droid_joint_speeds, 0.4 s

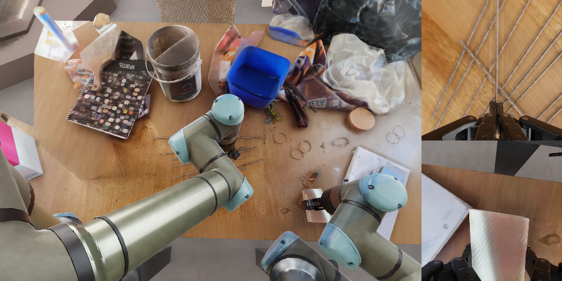R joints 51 -119 157 -129 -91 -45, 242 -331 45, 0 0 -100, -11 99 0, 65. L joints 38 -71 115 -135 -91 -10, 422 -24 38, -1 0 -100, 67 74 -1, 3. Camera 172 9 794, 36 1 -93, 3 -100 -1

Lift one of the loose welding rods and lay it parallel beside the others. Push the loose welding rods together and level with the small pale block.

[0.00, 0.00, 0.00, 0.00, 0.00, 0.00, 0.45, -0.41, -0.05, 0.13, -0.07, 0.00, 0.47, 1.00]
